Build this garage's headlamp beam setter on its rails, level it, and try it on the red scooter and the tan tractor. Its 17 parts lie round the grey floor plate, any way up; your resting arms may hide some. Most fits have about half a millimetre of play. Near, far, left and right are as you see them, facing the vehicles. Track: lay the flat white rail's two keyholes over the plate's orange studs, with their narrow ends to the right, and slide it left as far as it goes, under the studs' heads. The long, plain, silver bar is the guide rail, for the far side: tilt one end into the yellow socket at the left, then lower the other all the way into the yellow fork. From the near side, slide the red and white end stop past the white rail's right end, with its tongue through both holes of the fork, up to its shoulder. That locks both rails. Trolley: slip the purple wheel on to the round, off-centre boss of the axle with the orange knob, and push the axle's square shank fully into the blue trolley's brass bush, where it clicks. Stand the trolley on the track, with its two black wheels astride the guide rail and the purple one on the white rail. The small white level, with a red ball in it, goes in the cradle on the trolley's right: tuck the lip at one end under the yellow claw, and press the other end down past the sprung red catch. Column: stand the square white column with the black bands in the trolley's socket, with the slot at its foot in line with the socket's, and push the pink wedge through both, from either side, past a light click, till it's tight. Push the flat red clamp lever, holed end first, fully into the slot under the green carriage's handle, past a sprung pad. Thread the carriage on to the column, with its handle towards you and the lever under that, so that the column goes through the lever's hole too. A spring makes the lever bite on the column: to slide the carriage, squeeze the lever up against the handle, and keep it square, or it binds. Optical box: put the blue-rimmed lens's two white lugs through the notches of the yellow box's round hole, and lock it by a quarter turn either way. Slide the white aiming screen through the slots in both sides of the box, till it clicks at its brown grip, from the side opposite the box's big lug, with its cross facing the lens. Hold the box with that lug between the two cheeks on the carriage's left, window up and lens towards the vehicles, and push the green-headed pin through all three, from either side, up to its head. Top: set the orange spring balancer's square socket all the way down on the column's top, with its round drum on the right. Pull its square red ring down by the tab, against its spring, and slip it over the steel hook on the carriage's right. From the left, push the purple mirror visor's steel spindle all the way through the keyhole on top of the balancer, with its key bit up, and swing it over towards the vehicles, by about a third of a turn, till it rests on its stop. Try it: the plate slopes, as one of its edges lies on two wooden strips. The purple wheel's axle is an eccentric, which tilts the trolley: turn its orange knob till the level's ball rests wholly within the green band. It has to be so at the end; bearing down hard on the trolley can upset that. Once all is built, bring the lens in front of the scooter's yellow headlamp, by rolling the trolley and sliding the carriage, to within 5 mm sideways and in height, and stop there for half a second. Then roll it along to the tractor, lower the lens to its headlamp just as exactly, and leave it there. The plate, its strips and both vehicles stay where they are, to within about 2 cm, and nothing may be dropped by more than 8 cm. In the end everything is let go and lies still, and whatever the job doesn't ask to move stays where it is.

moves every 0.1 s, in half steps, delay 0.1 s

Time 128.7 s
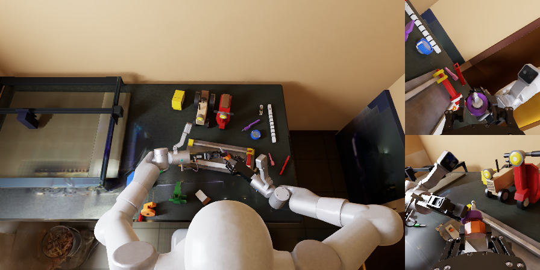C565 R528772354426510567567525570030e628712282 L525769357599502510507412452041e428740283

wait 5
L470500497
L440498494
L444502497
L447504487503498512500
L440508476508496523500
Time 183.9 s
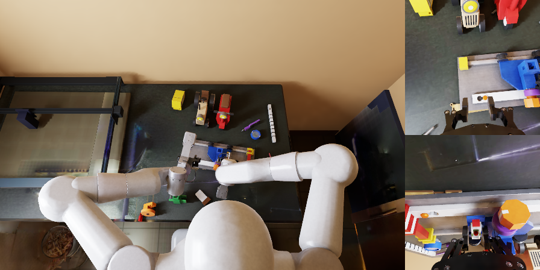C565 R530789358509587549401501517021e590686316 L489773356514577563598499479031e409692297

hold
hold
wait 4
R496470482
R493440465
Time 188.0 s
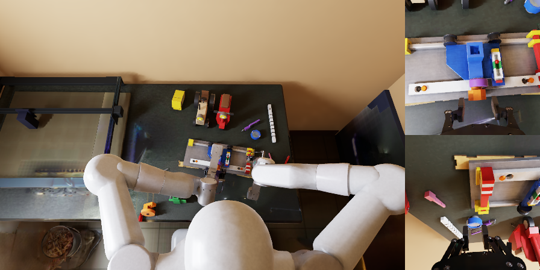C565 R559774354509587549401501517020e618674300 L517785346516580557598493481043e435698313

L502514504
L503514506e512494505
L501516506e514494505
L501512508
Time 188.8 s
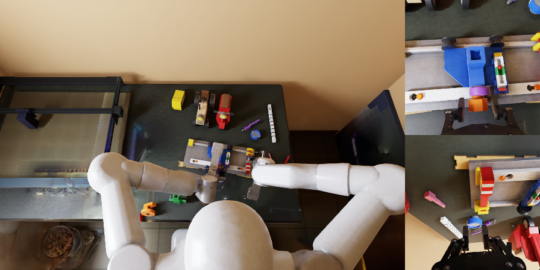C565 R559774354509587549401501517020e618674300 L518789349516580557598493481043e437698314

L500508500
L500506498
L500506498498500500460
L500504498498500500460
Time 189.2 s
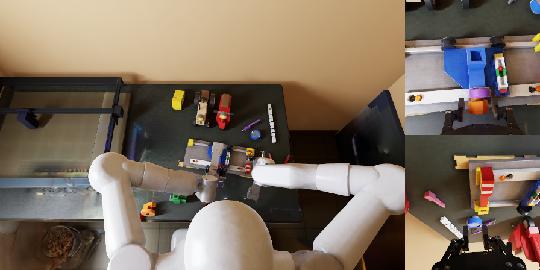C565 R559774354509587549401501517020e618674300 L518790349516580557598493481037e438699314

L498504498498500500468
L498504498498500502471
L500504498498500500471
L500502498500500500471
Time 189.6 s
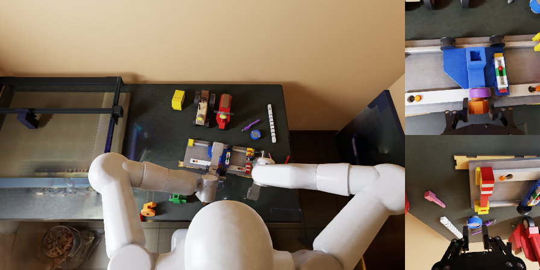C565 R559774354509587549401501517020e618674300 L518790349516581557598493481030e438699314

L498502498
L498504498
L498504498
L498504496
L498504498
L498504498
L498502498
L498502498
L498504498
L498504498
L498502498
L498502498
L498504498
L500504496497500490490
L500504496494500479490
L496504498494498475490
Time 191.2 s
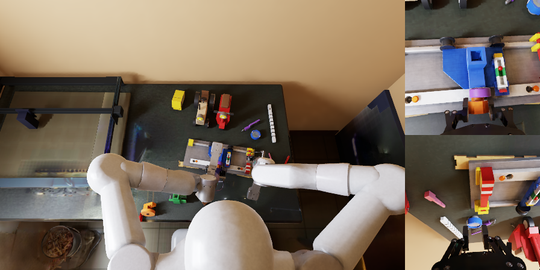C565 R559774354509587549401501517020e618674300 L519790349521580556597488481030e435699313

L496504498494498475490
L496504498494498475490
L496504498494498475490
L496504498497498486490
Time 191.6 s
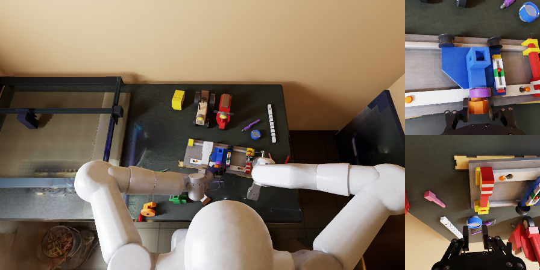C565 R559774354509587549401501517020e618674300 L519790349535577553594470482030e427701309

L496504498
L498502498
L498502498
L498502498
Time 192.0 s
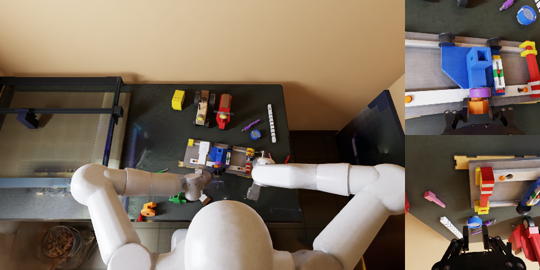C565 R559774354509587549401501517020e618674300 L519790349538576553592466482030e424702307

L498502498
L500502498
L500502498
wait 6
L500500500500500500514
L500500500500500500513
L500500500500500500511
hold
hold
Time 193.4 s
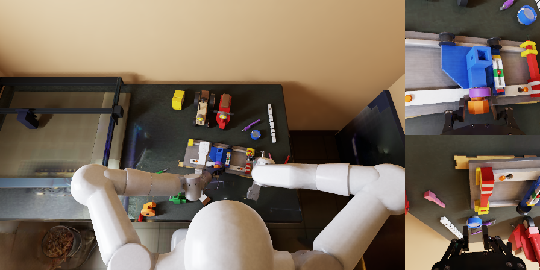C565 R559774354509587549401501517020e618674300 L519790349538576553592466483041e424702307

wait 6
L487476485
L477454470
L484464480
L495486493
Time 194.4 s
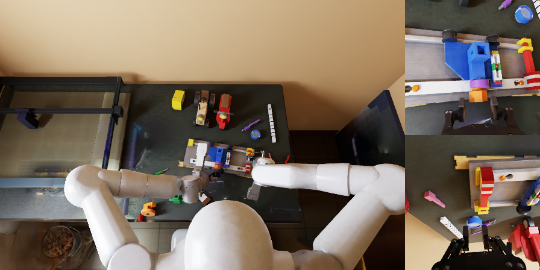C565 R559774354509587549401501517020e618674300 L516785346538576553593466483041e421700306

hold
hold
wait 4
R516504526500498500509
R531506551500494500509
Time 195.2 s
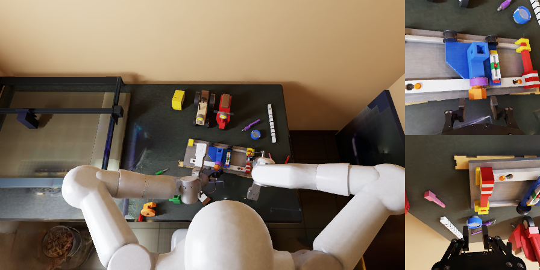C565 R559774355508587549401500516021e618674300 L516784345538576553592466483041e420699305

R544506564502496500506
R546504563502496500500e517516486
R546502563500496498500e515518487
R547504561500498500500
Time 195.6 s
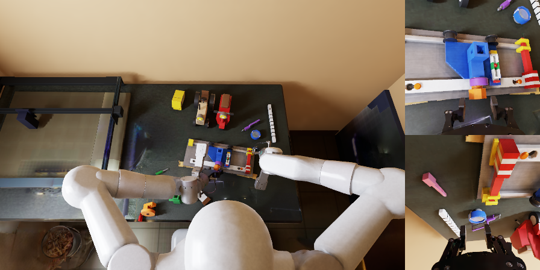C565 R566775366506587550401500510028e621675298 L516784345538576553592466483041e420699305

R544504562500498500500
R544504564500496500500
R542504562
R543510560500496498500
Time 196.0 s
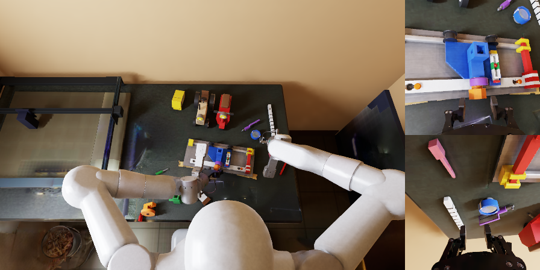C565 R574776379503587550400499507028e621677298 L516784345538576553592466483041e420699305

R542512562500494498500e491520513
R543514560e489522515
R533518555500496500500
R526522549
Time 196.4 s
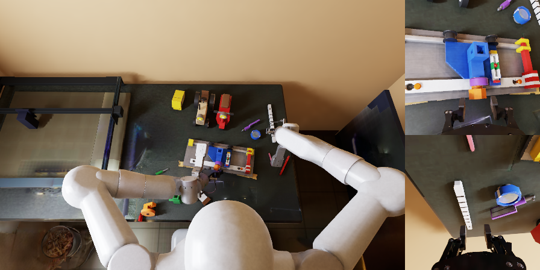C565 R582778391502586550400500503028e619680300 L516784345538576553592466483041e420699305

R520520540500496500500
R517518532
R514512521
R509514515498498498500
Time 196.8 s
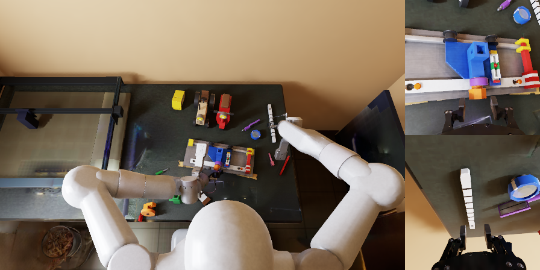C565 R585781399500586550400499501028e615682303 L516784345538576553592466483041e420699305

R505516513
R505516511500498498500
R503514510
R503514510500498500500
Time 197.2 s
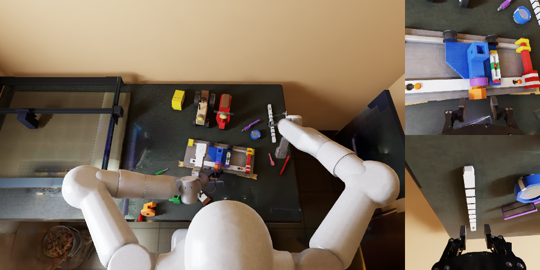C565 R586783401499587550400500499028e613684305 L516784345538576553592466483041e420699305

R503514510
R505514509498498498500
R504510504
R502504502
